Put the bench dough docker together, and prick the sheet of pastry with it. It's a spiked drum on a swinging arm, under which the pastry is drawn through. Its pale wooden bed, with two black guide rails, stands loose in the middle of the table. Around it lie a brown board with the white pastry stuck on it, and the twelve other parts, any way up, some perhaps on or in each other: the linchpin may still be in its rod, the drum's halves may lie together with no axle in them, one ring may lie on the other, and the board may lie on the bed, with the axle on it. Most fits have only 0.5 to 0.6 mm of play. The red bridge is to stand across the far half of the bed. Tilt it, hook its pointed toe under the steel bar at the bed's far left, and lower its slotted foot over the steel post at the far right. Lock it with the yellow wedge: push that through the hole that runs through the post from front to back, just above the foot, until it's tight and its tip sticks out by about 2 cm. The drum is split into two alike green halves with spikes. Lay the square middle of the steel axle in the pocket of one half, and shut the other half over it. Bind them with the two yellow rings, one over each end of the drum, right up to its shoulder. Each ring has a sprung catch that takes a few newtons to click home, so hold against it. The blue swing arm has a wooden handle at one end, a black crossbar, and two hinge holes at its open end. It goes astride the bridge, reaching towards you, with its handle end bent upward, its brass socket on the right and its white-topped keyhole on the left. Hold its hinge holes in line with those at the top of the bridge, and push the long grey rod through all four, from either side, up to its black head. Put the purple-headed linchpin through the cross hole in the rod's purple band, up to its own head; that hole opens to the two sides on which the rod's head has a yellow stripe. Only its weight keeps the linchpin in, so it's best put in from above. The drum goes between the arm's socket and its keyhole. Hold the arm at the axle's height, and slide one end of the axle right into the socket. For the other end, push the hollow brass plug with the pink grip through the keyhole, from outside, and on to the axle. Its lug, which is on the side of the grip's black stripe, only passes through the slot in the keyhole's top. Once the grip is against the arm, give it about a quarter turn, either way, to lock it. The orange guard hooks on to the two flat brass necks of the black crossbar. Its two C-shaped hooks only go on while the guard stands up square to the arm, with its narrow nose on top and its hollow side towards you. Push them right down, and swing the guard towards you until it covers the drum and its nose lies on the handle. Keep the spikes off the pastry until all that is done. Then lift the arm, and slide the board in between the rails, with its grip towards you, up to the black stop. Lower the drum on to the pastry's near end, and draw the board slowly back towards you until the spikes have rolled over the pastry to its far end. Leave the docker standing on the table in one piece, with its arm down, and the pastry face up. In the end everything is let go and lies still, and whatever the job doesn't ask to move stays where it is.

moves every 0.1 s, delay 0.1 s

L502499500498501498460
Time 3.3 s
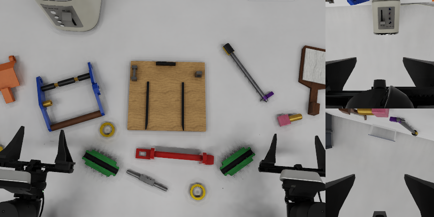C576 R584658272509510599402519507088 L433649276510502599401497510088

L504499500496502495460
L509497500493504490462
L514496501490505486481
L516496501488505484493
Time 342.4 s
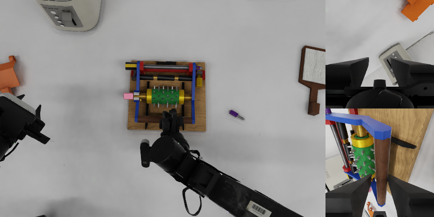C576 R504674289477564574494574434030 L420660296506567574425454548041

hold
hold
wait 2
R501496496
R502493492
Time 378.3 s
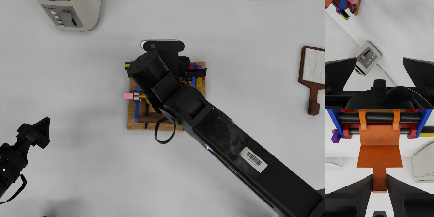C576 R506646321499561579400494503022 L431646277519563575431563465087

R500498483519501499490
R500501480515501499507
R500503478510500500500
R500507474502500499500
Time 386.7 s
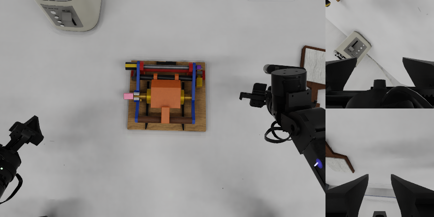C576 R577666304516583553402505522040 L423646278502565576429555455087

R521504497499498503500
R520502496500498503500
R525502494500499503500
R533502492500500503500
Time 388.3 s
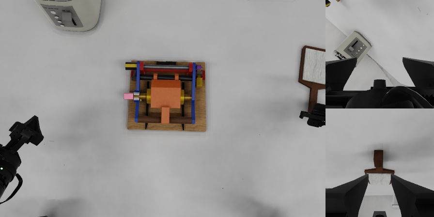C576 R613673292513584552403498526040 L423646278502565576429555455087

R499506501502498502500
R499507500
R500507500
R499507501
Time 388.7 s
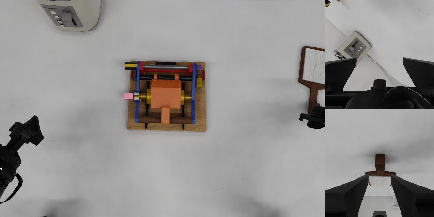C576 R614675291512584553403498526040 L423646278502565576429555455087

R499506501
R498503502
R498501502
R497501502
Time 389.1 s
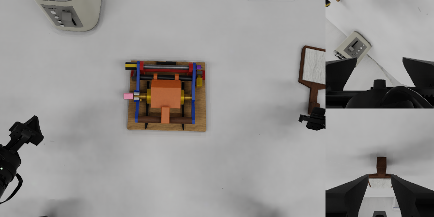C576 R614677291512584553403498526040 L423646278502565576429555455087

R497501502
R497501502
R497501502
R498500501
hold
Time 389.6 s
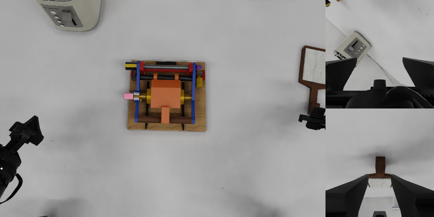C576 R614677291511583554403497525040 L423646278502565576429555455087

hold
hold
R501506504
R502511507
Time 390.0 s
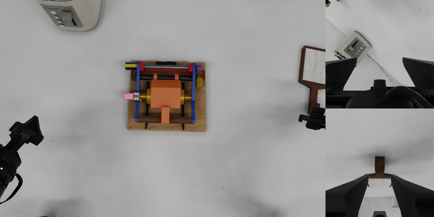C576 R614678292510583554403496524040 L423646278502565576429555455087

R502513509
R502511509
R502509508
R502507506
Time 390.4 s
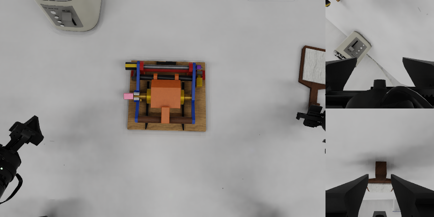C576 R615683294510584554403496524040 L423646278502565576429555455087

R502506505
R502506505
R501506505
R501506505
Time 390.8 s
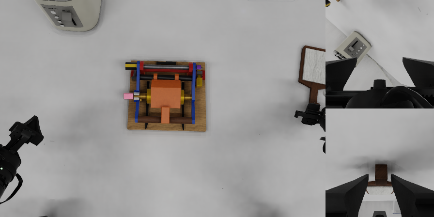C576 R615685296510583554403496524040 L423646278502565576429555455087

R501505504
R501502502
hold
hold
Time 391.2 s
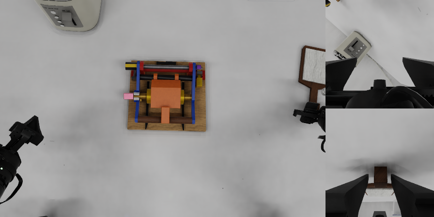C576 R615687297510583555403496524040 L423646278502565576429555455087

hold
R501500500500502500460
R501500500500501500460
R501500500500501500476
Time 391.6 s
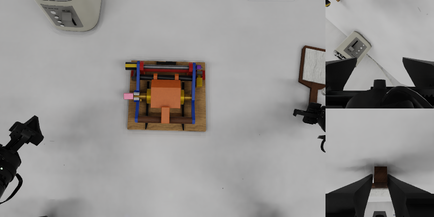C576 R616687297510583554403496524022 L423646278502565576429555455087

R501500500500501500481
R501501500499501500481
R501500500500501500481
hold
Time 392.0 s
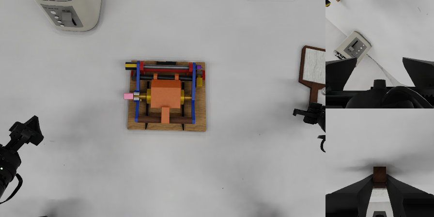C576 R615687298510583554403496525020 L423646278502565576429555455087

hold
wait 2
R500495500 L504501503499500497460
R500490500 L508502506499500494460
R499480500 L517503512499501488467
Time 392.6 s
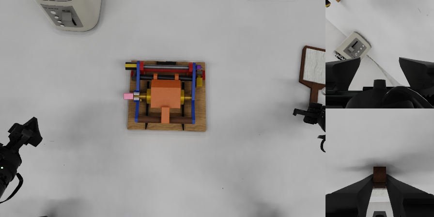C576 R616686297511584554403496526020 L424647278503565576430555455064

R497471502 L524503516498502483486
R484471503 L528505517497502481495
R471475501 L529504516497501481500
R475485501 L520502510498500486500
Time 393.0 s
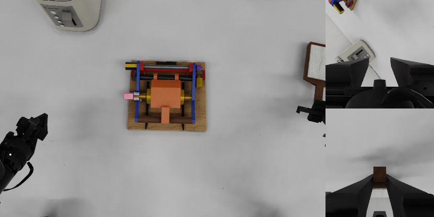C576 R612678297512584553404497526020 L432650283517567573441566453040

R475488500501498501490 L517502508498500488500
R470488500 L519503508496500488500
R463487500 L522505508495501486500
R476492500 L514502505497500491500
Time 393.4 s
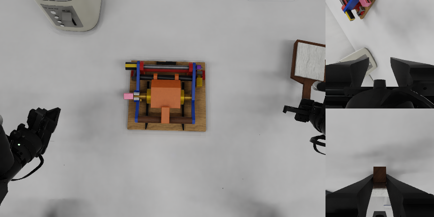C576 R601674296510584553403497524020 L438652287528566569451572450040

R478492498 L515501505498501491500
R471490498501500501490 L518504506496501489500
R463488498 L522505506494501487500
R477491499 L515503503496500491500
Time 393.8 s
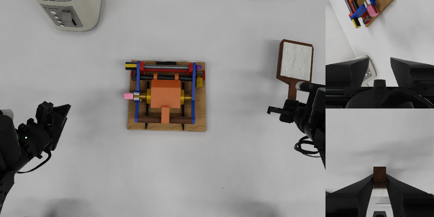C576 R590672295509584553403496523020 L444653289536566566460575447040

R479490496 L515502503496500492500
R473487493 L518504504495501490500
R465486491502499500490 L522506504493501488500
R479491495 L515503503496500491500
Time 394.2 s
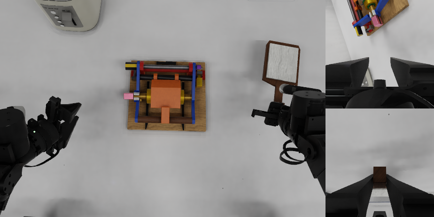C576 R579669293509584553403496522020 L450656290544565561468575443040

R481490494 L515503502495500492500
R475488491502500500490 L518504502494501491500
R466486488 L522506501492501489500
R479490493 L515503501495501492500
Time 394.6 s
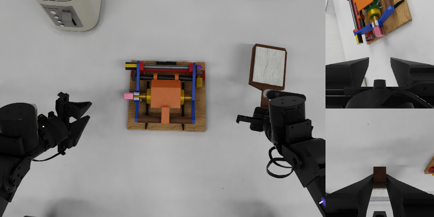C576 R569667289508584553402496521020 L456658291551565556476574437040

R482492491 L515503500494501492500
R477491486 L519505500492501491500
R469490483502500501490 L523506499491501489500
R482492490 L515503500494500492500
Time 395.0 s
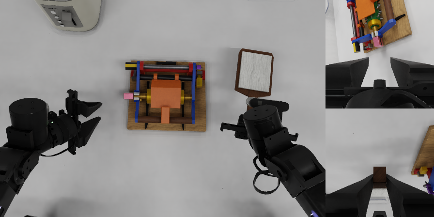C576 R559665284507584553402496520020 L462661291559564550482570431040

R484494488 L514503499494500493500
R479494483 L518507498491501492500
R472494478501500500490 L522508497490501490500
R485495487 L515504498493501493500
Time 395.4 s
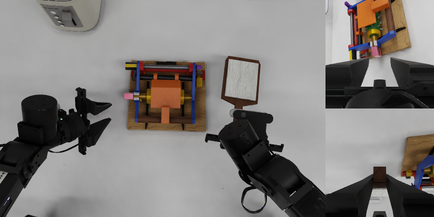C576 R549664278506584553402495519020 L468663291565562544488565425040

R487496486 L514504497493501493500
R482496480 L517507495490501493500
R476496475502500499490 L521507495489501491500
R487496485 L514504496492500494500
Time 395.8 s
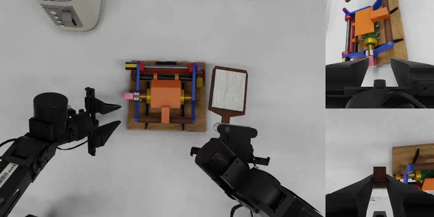C576 R540663270505585553402495518020 L474666290570561537493558419040

R490496485 L514504496492501494500
R486496479502501499490 L516507494490501494500
R481497472 L519508493489501493500
R491497483 L513504495492501494500
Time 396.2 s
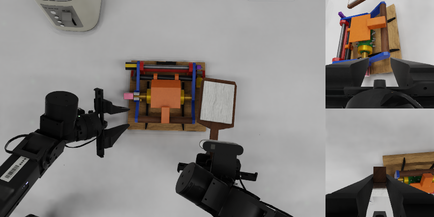C576 R533663261504585553402495517020 L479668288575559530496550413040

R493496483502502498490 L509502496494501496500
R489496477503501498490 L508503496494501497500
R485497470 L509504496494501497500
R494496484502501498490 L506503497496500498500
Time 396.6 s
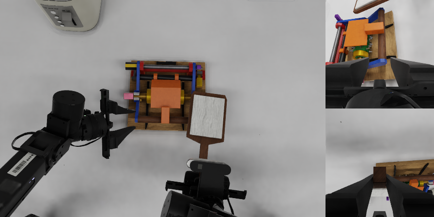C576 R526664252504585553401494516020 L482670287578558526498544410040

R497496484503501498490 L504501498497500498500
R494496476503500498490 L502501498
R491497469 L501502497
R491497470502499498490 L501502497
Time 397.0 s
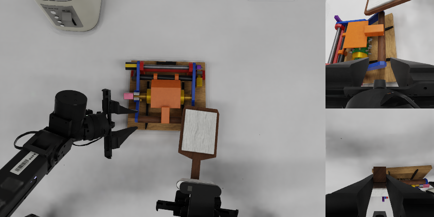C576 R521663242503585553401494515020 L483670287578557525498543410040

R491498470502498498490 L501502498
R495498479502499498490 L501501498
R489506487502498498490
R481513491502495498490
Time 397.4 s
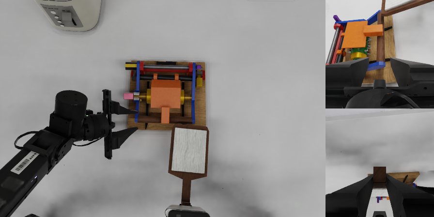C576 R516664231501584554401494512020 L484670287579557525499541409040

R485510495502495498490
R485512498502496499490
R486516500502497498490
R485519499502497498490
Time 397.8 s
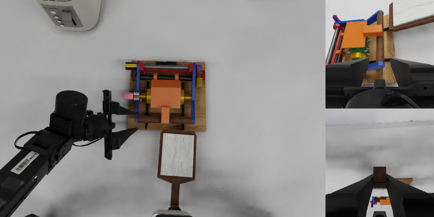C576 R509670229500584554401493510020 L484670287579557524498541409040

R489515500502497498490
R493511504502497498490
R496508507502497498490
R498507508502498497490
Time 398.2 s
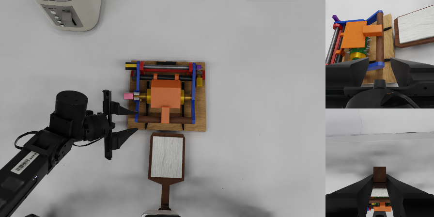C576 R504676228498584554401493507020 L484670287579557524498541409040

R499505508502498497490
R500505507502498497490
R501502505502498497490
R503501507503499497490
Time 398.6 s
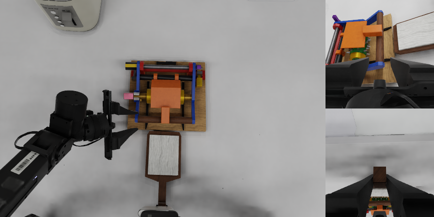C576 R502679230497585553400493506020 L484670287579557524498541409040

R504500509503499497490
R504500511503499497490
R504499509503498497490
R503498506503498498490
